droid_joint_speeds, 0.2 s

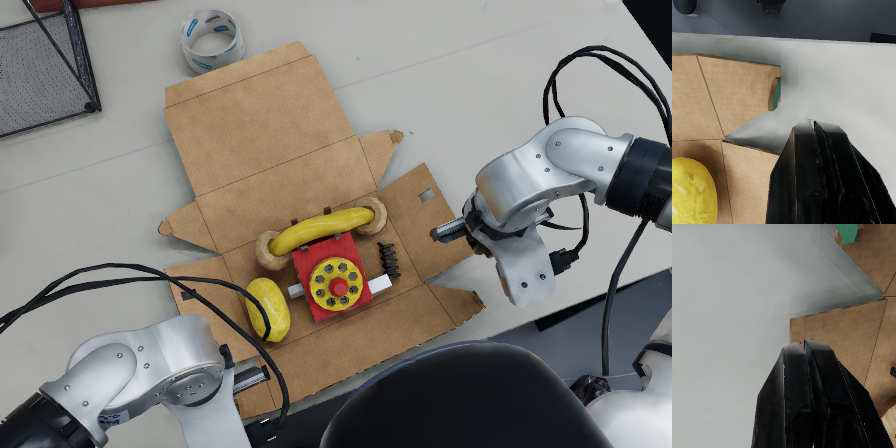R joints -92 -79 87 -8 -15 -51 65, 228 -184 72, 1 -5 -100, -3 100 -5, 0. L joints -98 80 -95 -29 3 -29 -75, 169 153 68, -12 7 -99, -5 100 8, 0. Camera 94 45 674, 34 -13 -93, -36 -93 0

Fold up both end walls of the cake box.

[0.05, 0.71, -0.23, 1.44, -1.00, -0.44, -0.91, 1.00, 0.03, -0.10, 0.17, 0.82, 0.72, -0.47, 0.56, 1.00]
